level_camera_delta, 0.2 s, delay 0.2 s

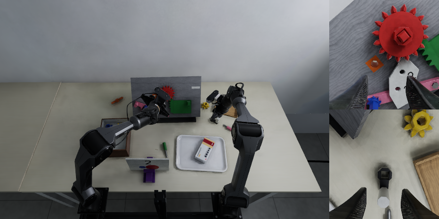R 279 947 611, -15 98 14, 68 0 73, 43. L -49 845 624, 8 60 79, 79 44 -42, 47. Camera 1030, -1 83 56, 100 1 0

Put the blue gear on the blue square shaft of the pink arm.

R500500500500500500501 L374525452461465483501
